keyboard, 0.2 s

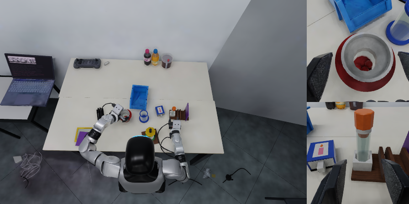R 165 1060 449, -2 22 98, 100 1 2, 45. L -173 1028 465, 47 66 59, 79 -1 -62, 82. Camera 1129, 2 88 48, 100 -2 0

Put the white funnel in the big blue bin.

L> d2 f2 w2 x3
